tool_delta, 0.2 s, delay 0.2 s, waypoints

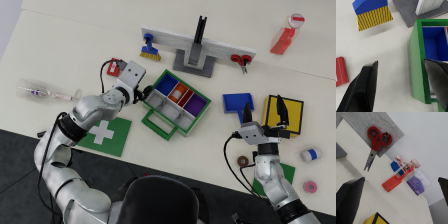R 238 781 229, -2 0 100, 71 -71 2, 80. L -73 851 311, 44 67 60, 81 -1 -58, 52. Camera 940, 0 97 26, 100 0 0

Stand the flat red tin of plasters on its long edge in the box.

R500500500500501500502 L448406513529522479501
